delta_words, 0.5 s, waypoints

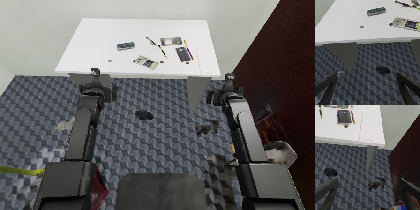R 290 528 382, 7 55 83, 99 -12 0, 99. L -245 509 388, -10 54 84, 99 14 3, 99. Base. Camera 632, 0 87 50, 100 0 0

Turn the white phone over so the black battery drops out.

R right 0 L close 1 B525498500
